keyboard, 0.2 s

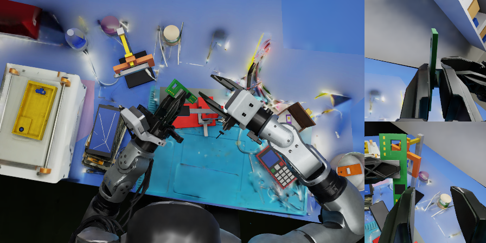R 59 619 156, -77 19 61, 59 -16 79, 35. L 0 622 141, 58 -26 77, 61 -49 -62, 9. Camera 873, 1 99 14, 100 -1 0

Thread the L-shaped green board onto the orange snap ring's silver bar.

R> a4 w11 k1 q1 L> a11 f2 s4 q2 j1 x9
